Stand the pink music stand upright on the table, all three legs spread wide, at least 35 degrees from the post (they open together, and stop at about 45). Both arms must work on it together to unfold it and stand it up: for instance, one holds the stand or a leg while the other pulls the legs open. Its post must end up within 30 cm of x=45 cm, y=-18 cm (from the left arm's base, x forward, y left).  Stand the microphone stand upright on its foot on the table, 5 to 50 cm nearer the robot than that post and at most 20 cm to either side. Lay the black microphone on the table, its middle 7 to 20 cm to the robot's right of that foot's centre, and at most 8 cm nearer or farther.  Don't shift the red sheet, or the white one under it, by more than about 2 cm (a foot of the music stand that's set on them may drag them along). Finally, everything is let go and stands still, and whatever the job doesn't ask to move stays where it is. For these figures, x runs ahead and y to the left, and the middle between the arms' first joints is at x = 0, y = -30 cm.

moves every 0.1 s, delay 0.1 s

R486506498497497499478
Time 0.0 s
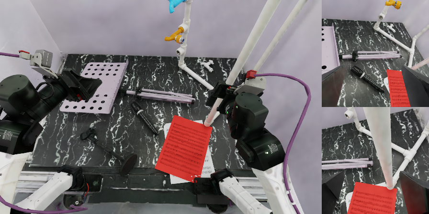C560 R560630341517526595597511480086 L445618348545516588584458465087

R472512496494494497478
R474511497495495497484
R473514498493496496500
R476513498493498496500
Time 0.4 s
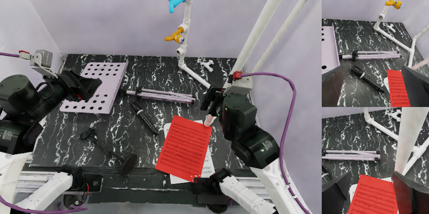C560 R551634341508532594599508489064 L445618348545516588584458465087

R471513496493497496500
R465514496493494496500
R467512498493495497500
R469510499494495497500
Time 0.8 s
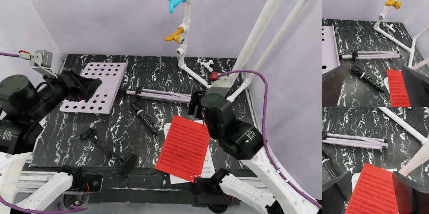C560 R539643341502543590600500498064 L445618348545516588584458465087

R469512500493494497500
R468514500493493497500
R469513501493492498500
R467516502492490498500
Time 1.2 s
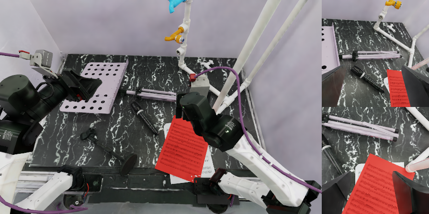C560 R529652342499553585600494506064 L445618348545516588584458465087

R465518503491489498500
R466516503491489499500
R464517504491487499500
R463518505491486499500
